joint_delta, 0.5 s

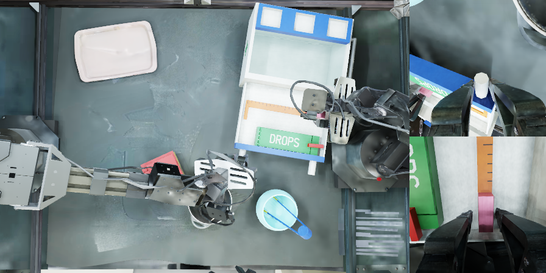R joints -42 -34 63 10 50 -37, 102 -313 83, 3 23 -97, 99 -16 0, 27. L joints -9 32 -6 34 39 62, -10 -116 79, 27 -52 -81, 14 85 -50, 13. Camera 1 -1 861, 6 -3 -100, 0 -100 3

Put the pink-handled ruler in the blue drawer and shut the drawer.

R499437415486632525501 L516500498489494520487
